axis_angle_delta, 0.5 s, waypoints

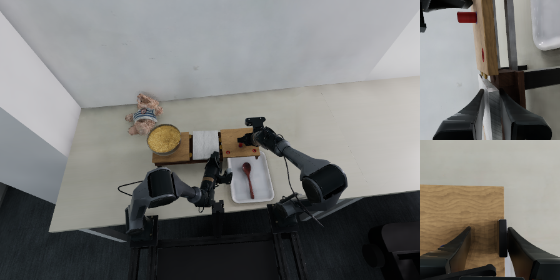R 311 -217 154, 50 -3 -86, -4 -100 1, 46. L 254 -39 131, 93 -30 -22, -21 6 -98, 17. Camera -185 5 1000, 52 -2 -86, -9 -100 -3

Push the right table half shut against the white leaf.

right position: 0.0 1.0 0.0; rotation: 0.81 -0.16 0.56 0.1; gripper: 4.5
left position: 0.0 0.0 0.0; gripper: 1.4
